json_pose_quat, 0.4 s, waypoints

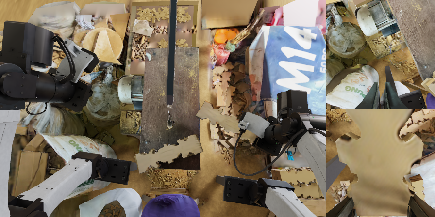R 175 -261 452, 2 4 -100, 93 -37 0, 52. L 202 254 662, 30 -9 -95, -32 -95 -1, 8. Camera 58 -2 1123, 26 11 -96, 14 -99 -7
{"right": {"position": [0.175, -0.261, 0.452], "rotation": [0.011, -0.827, -0.562, -0.020], "gripper": 0.052}, "left": {"position": [0.202, 0.254, 0.662], "rotation": [0.020, 0.974, -0.163, 0.158], "gripper": 0.008}}

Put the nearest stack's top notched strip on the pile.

{"right": {"position": [0.148, -0.166, 0.487], "rotation": [0.019, -0.644, -0.765, -0.011], "gripper": 0.030}, "left": {"position": [0.128, 0.202, 0.595], "rotation": [0.020, 0.935, -0.347, 0.066], "gripper": 0.006}}
